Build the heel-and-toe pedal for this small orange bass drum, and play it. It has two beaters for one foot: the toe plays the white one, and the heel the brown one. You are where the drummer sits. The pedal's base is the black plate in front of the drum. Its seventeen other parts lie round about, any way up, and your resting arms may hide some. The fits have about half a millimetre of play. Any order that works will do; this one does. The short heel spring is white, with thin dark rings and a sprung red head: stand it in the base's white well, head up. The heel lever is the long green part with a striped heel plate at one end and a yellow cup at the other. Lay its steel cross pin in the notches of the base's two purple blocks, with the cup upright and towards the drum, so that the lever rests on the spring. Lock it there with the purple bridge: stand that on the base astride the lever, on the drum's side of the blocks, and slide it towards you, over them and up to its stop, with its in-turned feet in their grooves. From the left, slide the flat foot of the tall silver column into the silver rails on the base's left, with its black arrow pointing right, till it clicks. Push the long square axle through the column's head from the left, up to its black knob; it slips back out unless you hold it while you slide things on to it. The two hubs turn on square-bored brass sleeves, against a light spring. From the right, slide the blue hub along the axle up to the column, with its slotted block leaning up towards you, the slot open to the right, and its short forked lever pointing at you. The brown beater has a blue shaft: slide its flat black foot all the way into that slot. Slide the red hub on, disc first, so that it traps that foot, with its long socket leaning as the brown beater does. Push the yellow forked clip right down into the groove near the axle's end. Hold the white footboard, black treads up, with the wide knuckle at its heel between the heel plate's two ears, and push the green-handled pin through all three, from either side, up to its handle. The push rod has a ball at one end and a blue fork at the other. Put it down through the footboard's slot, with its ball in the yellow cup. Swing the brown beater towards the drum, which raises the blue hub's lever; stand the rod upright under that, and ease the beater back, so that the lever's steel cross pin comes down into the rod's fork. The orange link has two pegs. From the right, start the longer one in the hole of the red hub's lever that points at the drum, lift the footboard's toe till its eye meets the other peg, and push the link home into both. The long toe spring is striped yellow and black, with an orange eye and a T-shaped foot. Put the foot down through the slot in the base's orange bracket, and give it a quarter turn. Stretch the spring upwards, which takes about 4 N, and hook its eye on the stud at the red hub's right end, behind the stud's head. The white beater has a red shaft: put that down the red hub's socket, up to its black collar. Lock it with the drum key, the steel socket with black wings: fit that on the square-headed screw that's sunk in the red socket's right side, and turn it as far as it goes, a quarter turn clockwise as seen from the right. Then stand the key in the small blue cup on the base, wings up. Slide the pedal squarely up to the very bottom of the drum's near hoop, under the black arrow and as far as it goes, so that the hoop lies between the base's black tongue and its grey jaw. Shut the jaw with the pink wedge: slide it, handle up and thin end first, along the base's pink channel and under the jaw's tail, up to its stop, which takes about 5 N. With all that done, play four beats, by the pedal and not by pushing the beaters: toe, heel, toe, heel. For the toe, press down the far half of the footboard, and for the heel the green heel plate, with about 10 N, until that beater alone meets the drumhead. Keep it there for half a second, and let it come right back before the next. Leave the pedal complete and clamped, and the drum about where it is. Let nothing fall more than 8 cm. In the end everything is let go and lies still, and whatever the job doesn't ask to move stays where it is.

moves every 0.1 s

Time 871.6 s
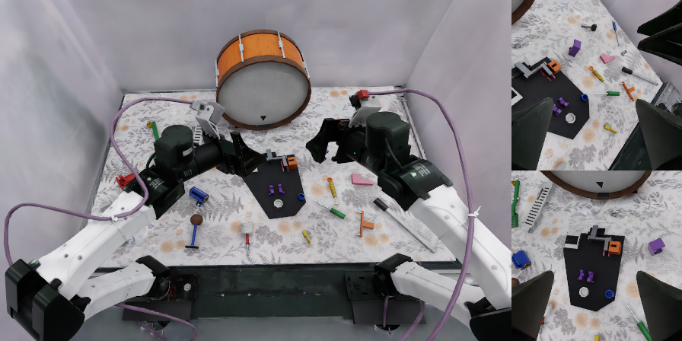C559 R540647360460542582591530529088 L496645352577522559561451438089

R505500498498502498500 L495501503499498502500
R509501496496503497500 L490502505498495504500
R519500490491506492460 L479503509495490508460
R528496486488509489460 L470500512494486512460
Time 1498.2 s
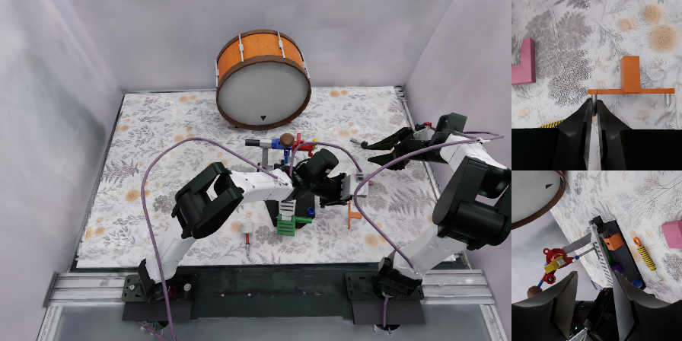C559 R582681373438558553533580450036 L566700341585552491482513403006

R500523464474500501500 L472463528517488484495
R499522459472498502500 L473460530519486481495
R498519454470497503500 L483466528520484480495
R497516452470497504500 L496470528520484479495
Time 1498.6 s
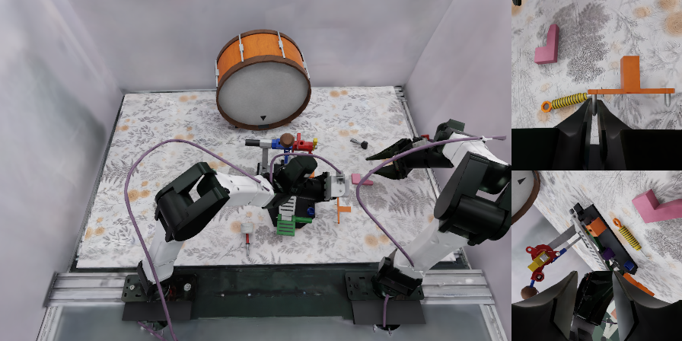C559 R583686366437566541532570436036 L557698344590544503491525403006

R496511457474497504500 L507471527517486481495
R495506461476497504500 L510476523515486482495
R495503465479496503500 L509488518511487485495
R495502468480496503500 L506499514508488488495
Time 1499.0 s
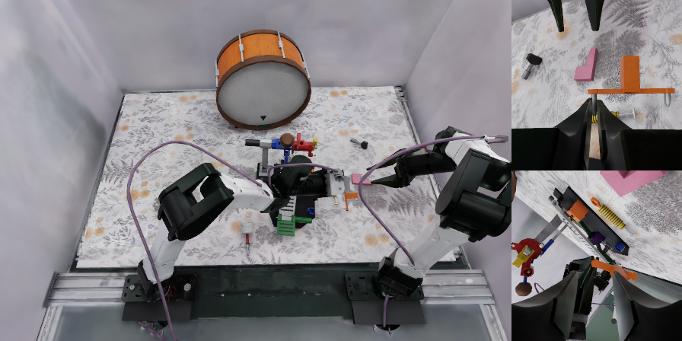C559 R582688357434570526531558425036 L562691351595525518506540409006

R496502470482497503500 L504503510506489490495
R496502473484498503500 L502499509505490491495
R496501475485498503500 L501495510505488489495
R496500477486498503500 L501495509505487487495
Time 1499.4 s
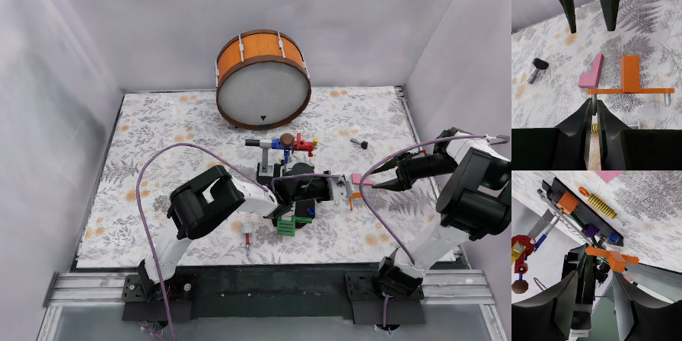C559 R582688353432570521532554422036 L564692352596519522511544411006

R496500477485498503500 L502497509505487485495
R497500481487498502500 L500499507504487486495
R497500483489499502500 L497496507503488486495
R497501485490499501500 L494491507502490489495
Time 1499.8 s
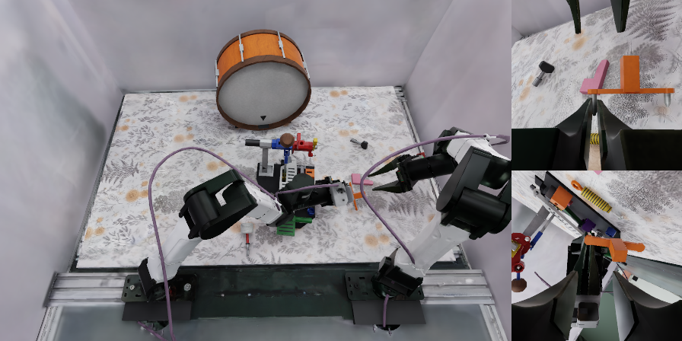C559 R582688351431570517532551420036 L567695353595510529521547414006

R497501486491499501500 L493488507501491491495
R497501486491499501500 L491491506500493493495
R497501486491499502500 L491495505499494495495
R497501488492499502500 L491497504498494496495
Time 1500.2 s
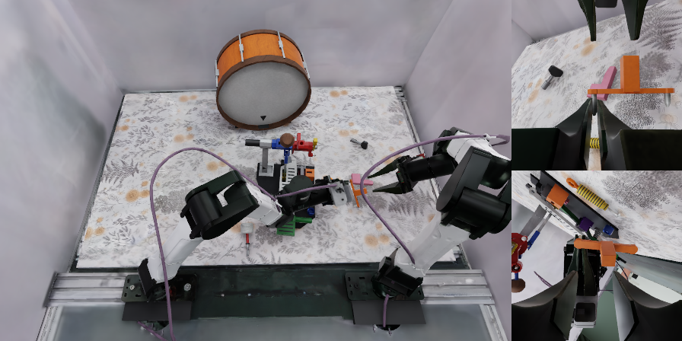C559 R582688350431571514532548419036 L567692354595503532527547416006

R498501491493500502500 L493499503498495497495
R498500494496500501500 L496497503499496498495
R499499497 L499496501
L500497500
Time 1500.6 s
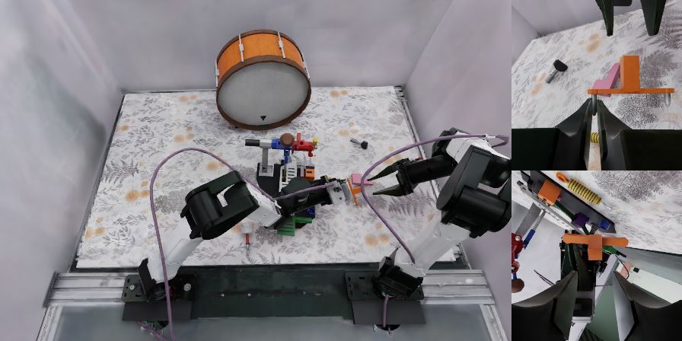C559 R581688348430571510532544416036 L565692355593502536532546417006

L500498499
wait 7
R498501500500500500500
R497502500499500500500
R495504500
R494506501498501500500
R494506501
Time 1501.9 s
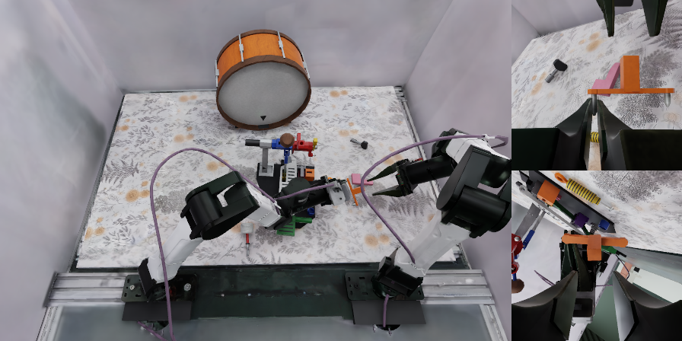C559 R581688348430570510532544416036 L565693355593502537532546417006

R492507502
R491507502498501500500
R491507502 L500498500
R491507502 L500497500
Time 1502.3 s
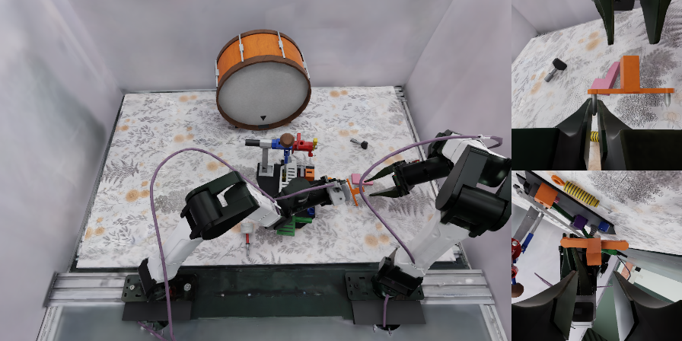C559 R579690348430571509532542415036 L565693355593503537532545417006

R491508503498501500500 L500497500
R492507503 L500498500
R491507503
R491508503
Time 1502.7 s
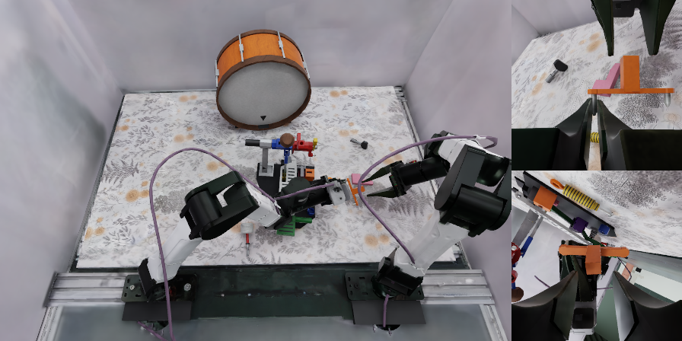C559 R578691348430571509532541415036 L565692355593502537532546417006

R491508502498501501500
R491508503
R491508503
R491507502
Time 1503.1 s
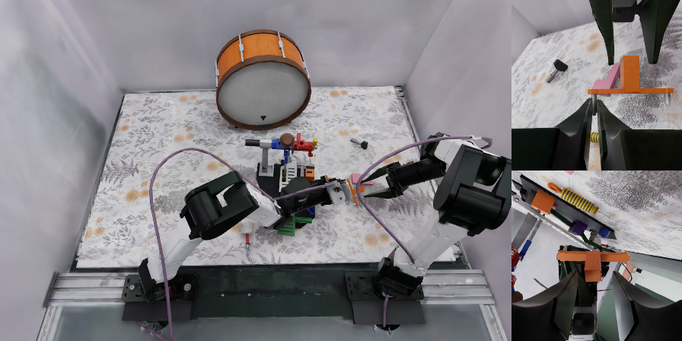C559 R576693348431572508532540414036 L565692355593502537532546417006

R491506502498501502500
R492505503
R493504503
R494504502
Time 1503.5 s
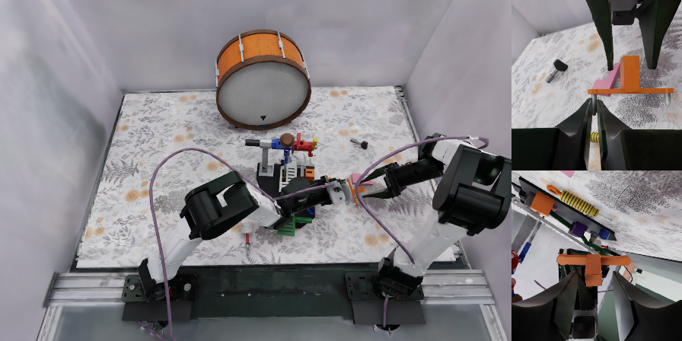C559 R575694348431572508531540414036 L565692355593502537532546417006

R494504501
R494504501
R495503501
R497501502
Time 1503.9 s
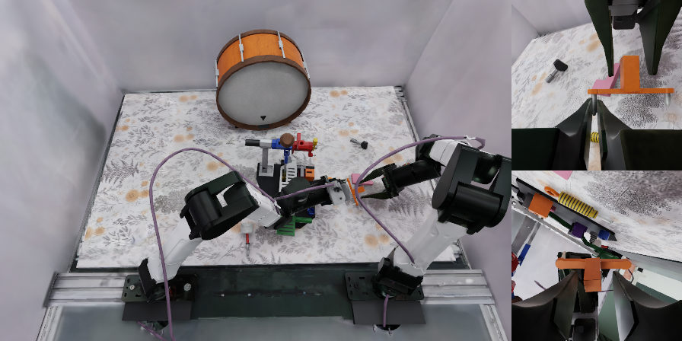C559 R574695348430571507531539413036 L565692355593502537532546417006

R499500502
R499499501
hold
hold
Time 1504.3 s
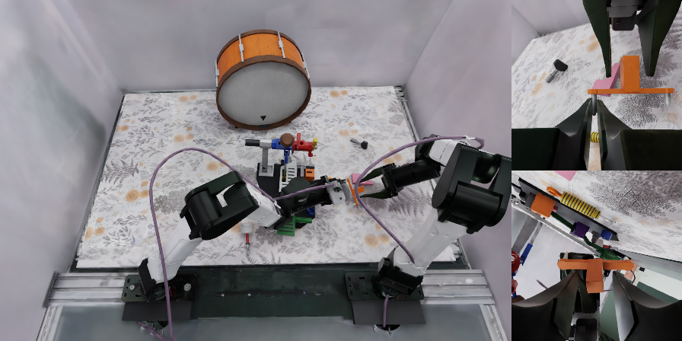C559 R574695349429570508530540413036 L565692355593502537532546417006

hold
R500500499500500500464
R500500499500500499464
R500500499500500499478
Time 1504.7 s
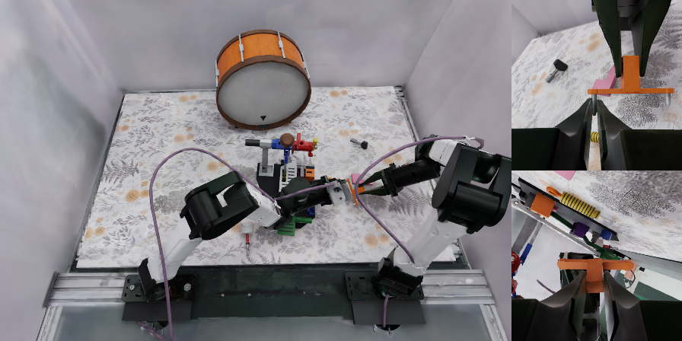C559 R574695349429570508530540413017 L565692355593502537532546417006

R500499500500500499485
R501499500500500500485
R501499500500500500485
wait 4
L500499500500500500514
L500499500500500500513
L500499500500500500512
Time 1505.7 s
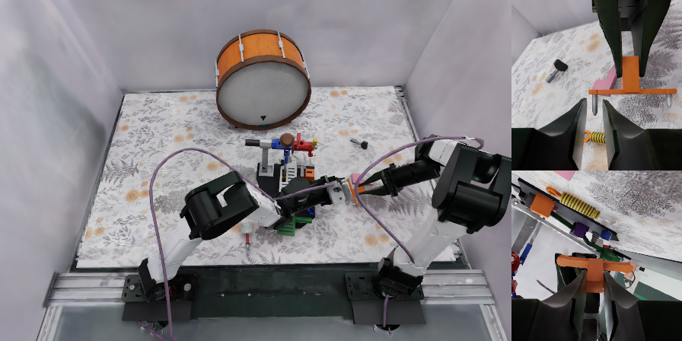C559 R574695349429570508530540413016 L565692355593502537532546417018

hold
hold
hold
hold
hold
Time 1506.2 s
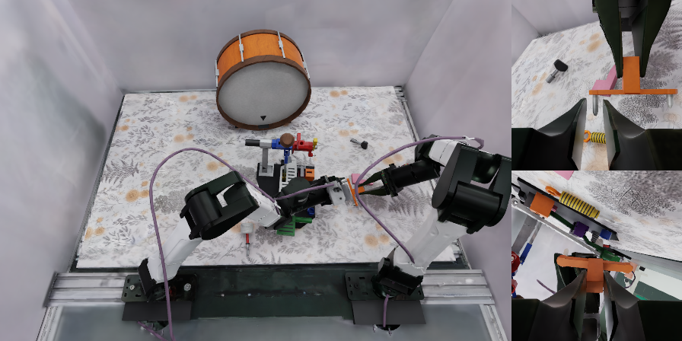C559 R574695349429570507530539413016 L565692355593502537532546417018

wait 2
L499500499
L498500498
L494500498
L491500498
L487499496
L486497495
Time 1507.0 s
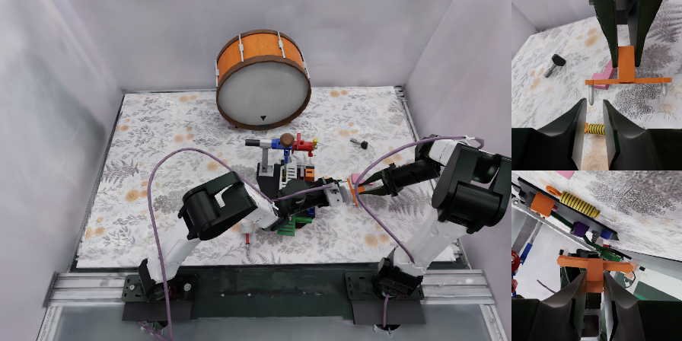C559 R574695349429570508530539413016 L562694353593504537531545416018

L482494492
L479491492500500498500
L477484491495496498500
L476477492490493498500
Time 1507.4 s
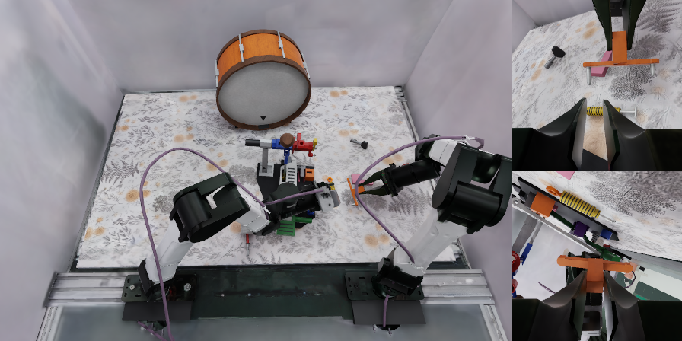C559 R574695349429570508530539413016 L556692350593506537531544416018

R499499507502501500490 L473472493485488499540
R498499514504503500490 L468476493480485500540
R497495528510505500490 L469492494477483502540
R496492541515507500490 L470508496476482504521
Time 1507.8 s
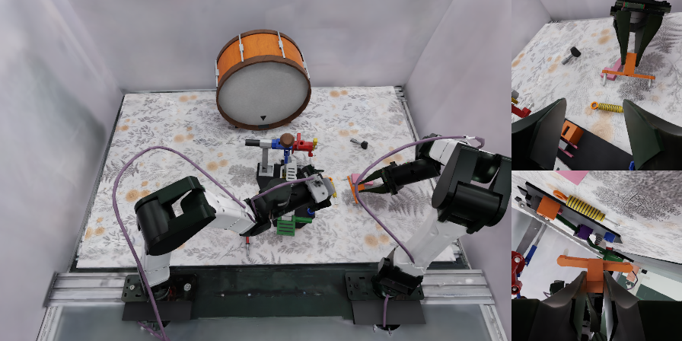C559 R574695350430571510529540413016 L549678348589505546541534416061

R495489544516507500490 L476522499478484506516
R494483548519507502490 L478532501479484507506
R493477550521507503490 L480532502480484506500
R492474549521506503490 L482529503482484505500
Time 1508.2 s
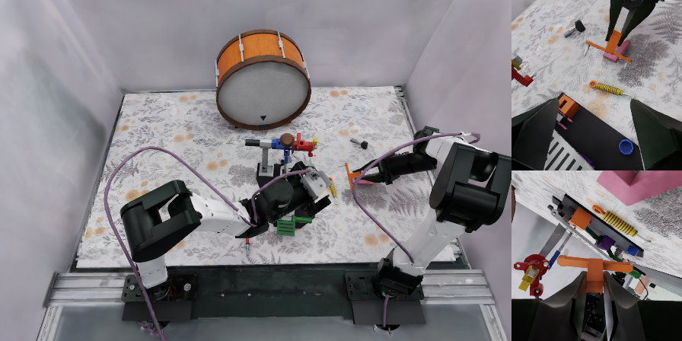C559 R573693362431568523523551417016 L543681347580518557553521418077

R490467550523505504490 L482524502483483503500
R489462550524504505490 L481521503484482502500
R489460547524504506490 L482517503485482501500
R487455545524503507490 L481515503486481501500
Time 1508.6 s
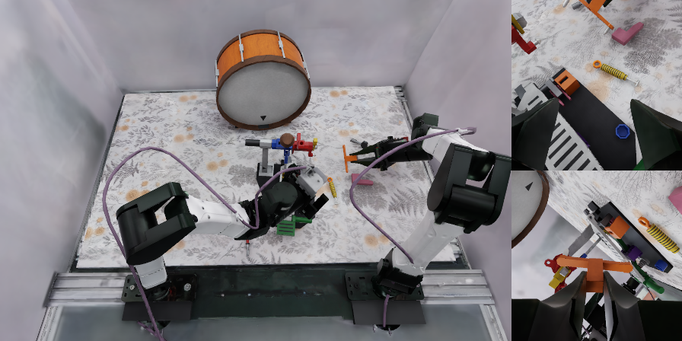C559 R571687374430562537517564425016 L538685348571527565564512424077

R486451542525501508490 L481513503487480500500
R485448540525500508490 L481511503488480500500
R483443536526498508490 L481508503489479499500
R482440532526497508490 L480505504490479499500
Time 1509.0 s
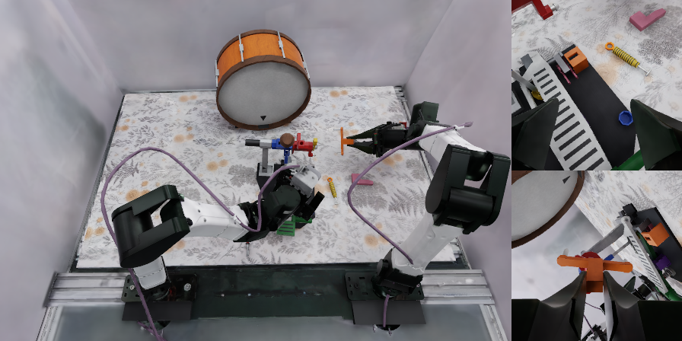C559 R568677384428551546511575435016 L533688347559535572576506435077

R481439529526497508490 L481502504492479498500
R480436525526495509490 L480499504493478497500
R479434520526494509490 L479498504494477497500
R479433517526493509490 L479498504495477497500
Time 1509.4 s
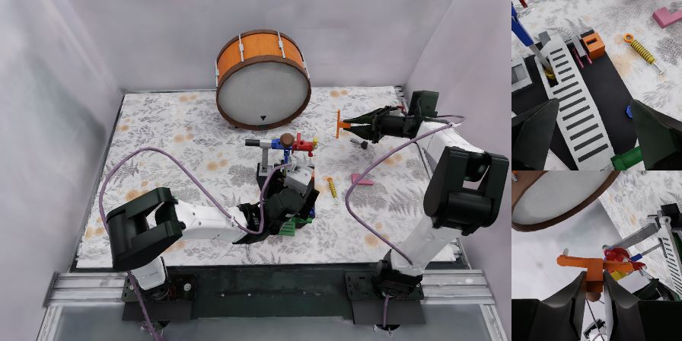C559 R563665390423538552506585448016 L527689347547539579586501449077

R478431511526492508490 L481502507496477497500
R477430507526490508490 L483507509498476497500
R477430503526490508490 L485510510499477498500
R475433499526488508490 L489522513500475498500
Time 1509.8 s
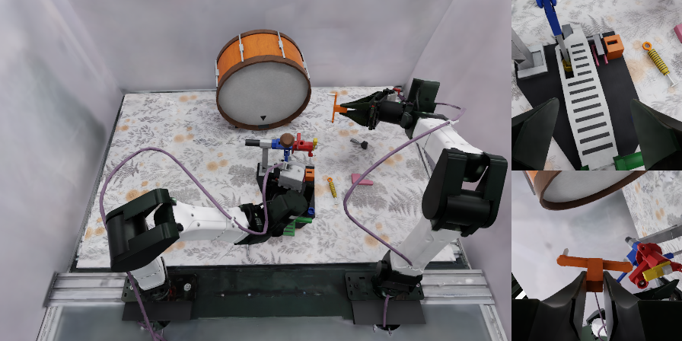C559 R558653393418525552502591459016 L523688348535539585593497464077

R474438496527487508490 L492535516501474499500
R477464498525487506490 L493537515501477500500
R481490502524489505490 L492530512502481501500
R487502502518492503490 L493515508502487500500
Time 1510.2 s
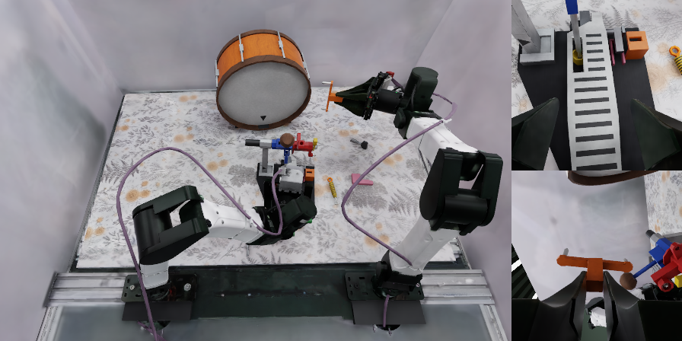C559 R552643393411509545499598478016 L522697351518538591598496482077

R491525503512494502490 L496505506502491499500
R492536501510495501490 L497505504502494501500
R491540499511495501490 L497507503501495502500
R489544496511495501490 L498507503501496502500
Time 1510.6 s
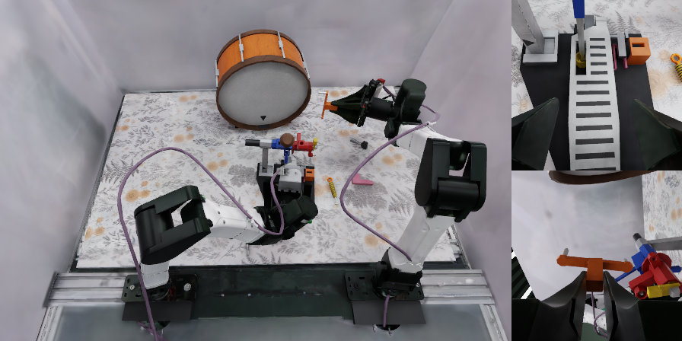C559 R551654395409506542497598481016 L522697352516537592599494486077

R488545492511495501490 L498507503501496502500
R489541489512495501490 L498507502500497503500
R489538485514496500490 L498506501500498502500
R489534483514496500490 L498503500
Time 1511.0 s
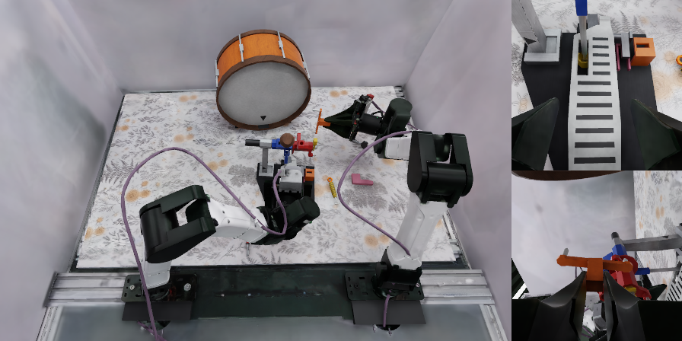C559 R549669393408503538497599483016 L521698353512537592599495488077

R490529482513496500490
R491520485512497500490
R492516486511497500490
R492513487510498500490
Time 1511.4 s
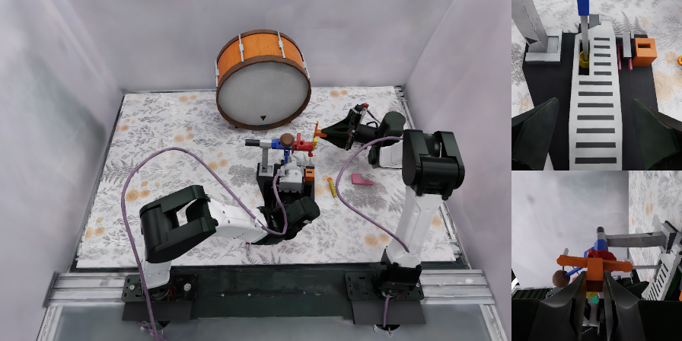C559 R548676389407501536497599488016 L521698353512536592599495489077

R492512487509498500490
R493512487507499500490
R493511488506499500490
R494510490506499500490
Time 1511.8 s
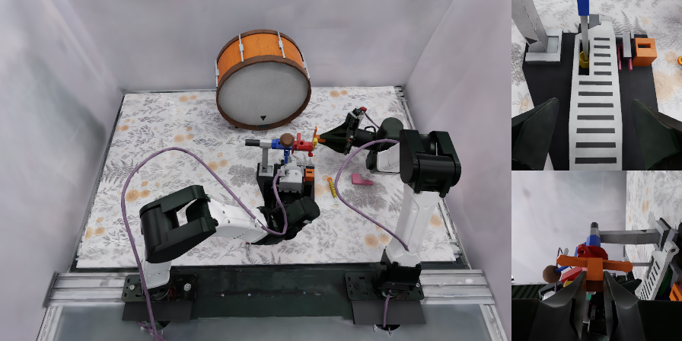C559 R547679387406500535497600491016 L521698353512536592599495489077

R494510490506499500490
R494510490505499501490
R494509490505499501490
R494506491505500500490
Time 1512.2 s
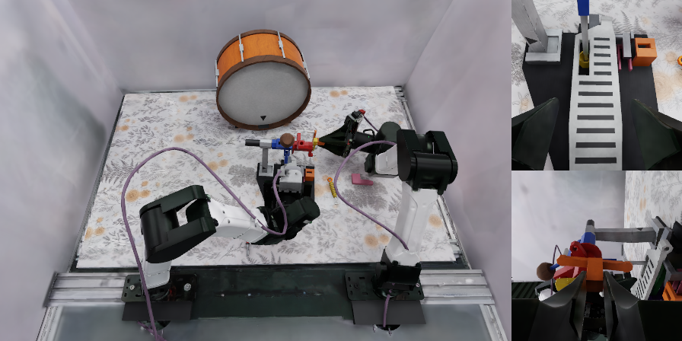C559 R546682386406499533497600492016 L521698353512536592599495489077

R494503492504500500490
R495501493504500500490
R495500495505500500490
R495500495505500500490
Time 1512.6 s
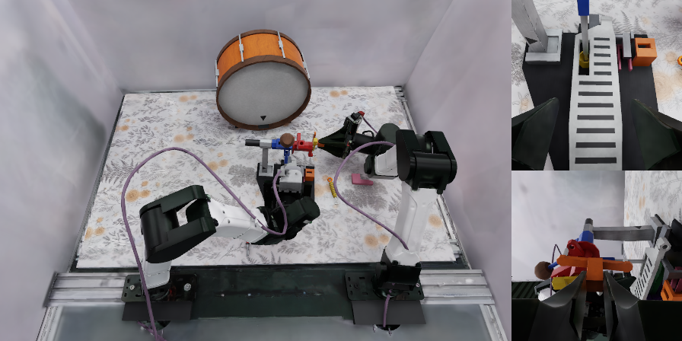C559 R546682385406499533497600492016 L521698353512536592599495489077

R495500495505501500490
R496500496504501500490
R497500497503501500490
hold
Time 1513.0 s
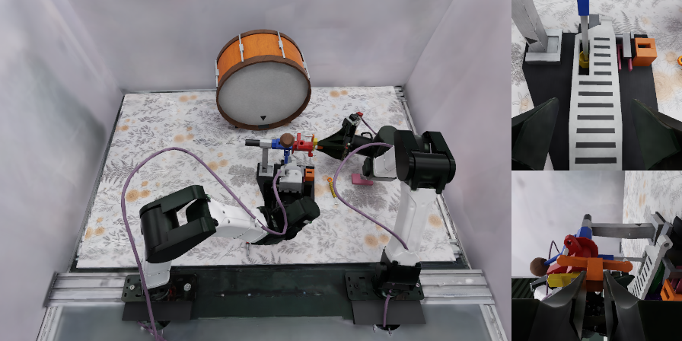C559 R545682383405499532497600495016 L521698353512536592599495489077

R501499502
R501500503
R501500503
R501500503
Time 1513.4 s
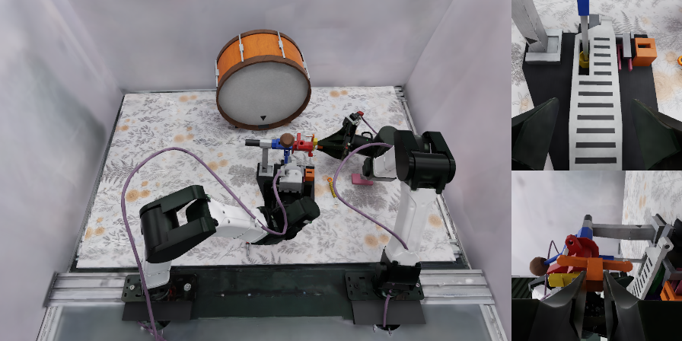C559 R545682383405498533497600497016 L521698353512536592599495489077

R501501502
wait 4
L500501502
L500501504
L500501507
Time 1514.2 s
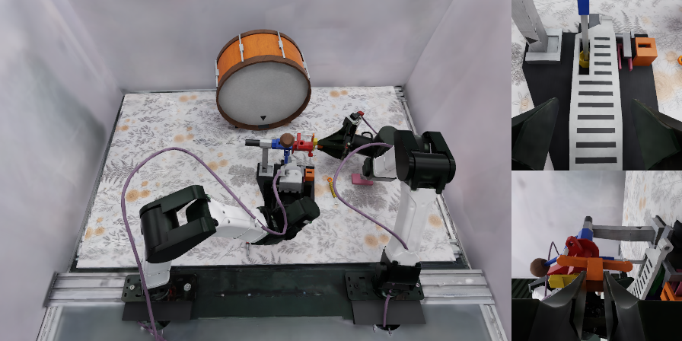C559 R545682384406498533497600497016 L521698353512537592599496489077

L502502508500501501500
L502502508
L501503511
L501501513
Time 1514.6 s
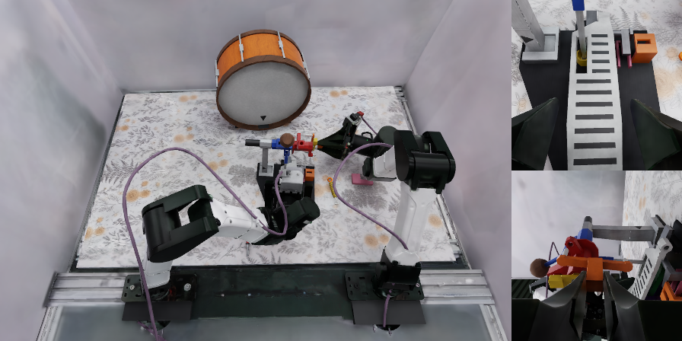C559 R545682384406498533497600496016 L522700353513537592599497487077

L501500514
L502499515
L504499515501500499500
L505498514
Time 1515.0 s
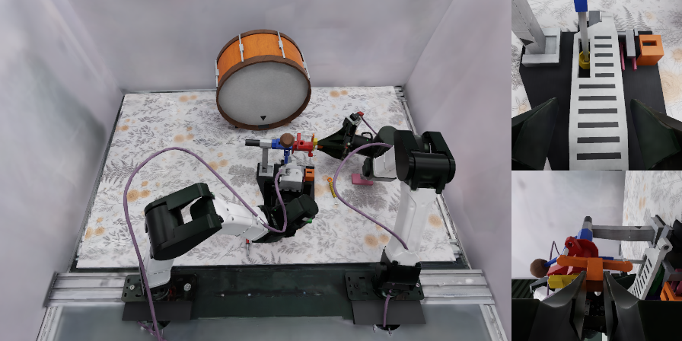C559 R545682384406498533497600496016 L521701355512538592599499487077

L505497515502499499500
L506496516
L507494516
L508492518502499498500
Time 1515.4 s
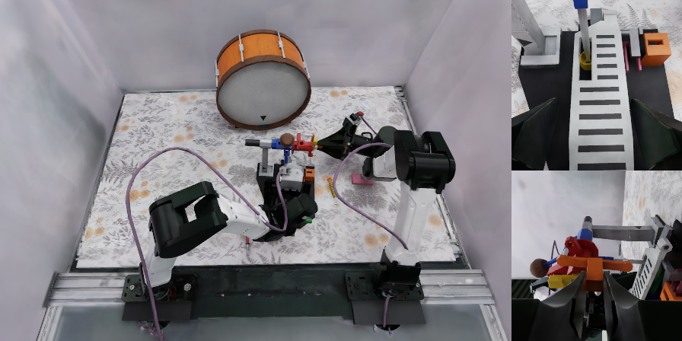C559 R545682384406498533497600496016 L521703356512538592599501487077

L508491518502500497500
L508492516502500497500
L507492515502500497500
L507492514502500497500
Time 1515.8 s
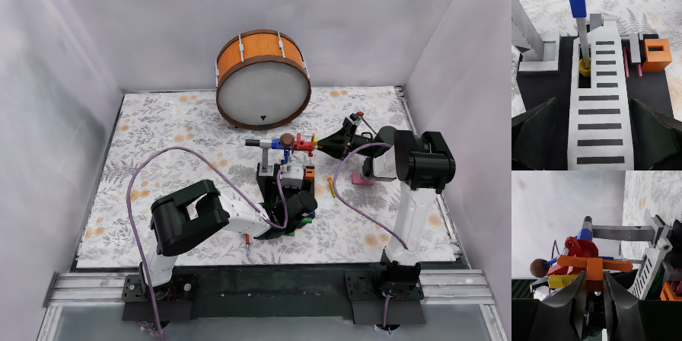C559 R545682384406498533497600496016 L521704358512537592599501487077

L507492513
L507492512
L506492511
L506492510
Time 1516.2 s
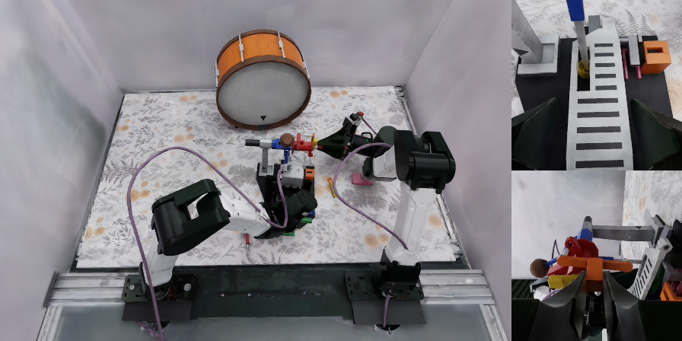C559 R545682384406498533497600496016 L522704359512537592599501487077

L506492510
L505492509
L504494506
L502497502
